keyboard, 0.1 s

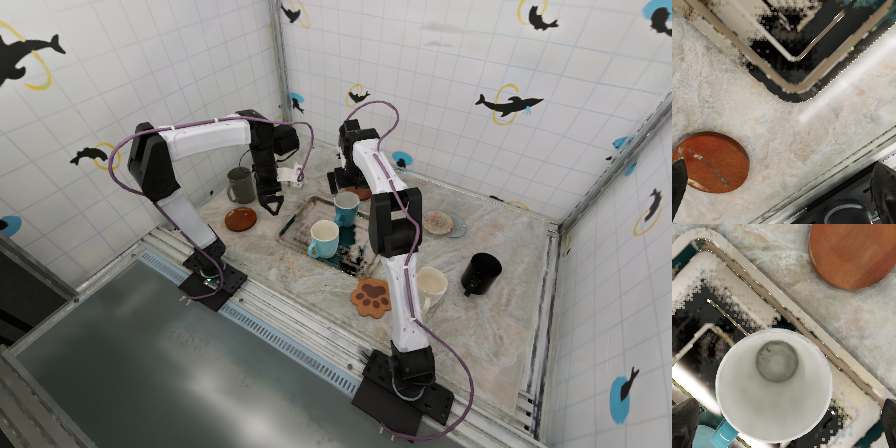R 43 630 716, -7 93 36, 97 -2 24, 96. L -188 623 656, 1 100 -1, 24 -1 -97, 95. Camera 783, 0 74 67, 100 0 0

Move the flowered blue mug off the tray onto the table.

-
